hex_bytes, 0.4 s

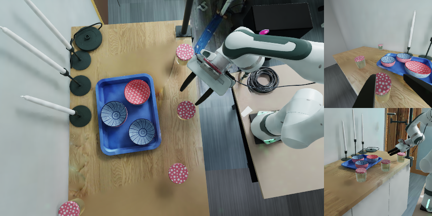R 123 866 218, -62 44 -65, -69 9 72, 79. Camera 1020, 0 98 19, 100 0 0

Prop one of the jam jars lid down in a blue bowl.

53077176195B9FD67B000
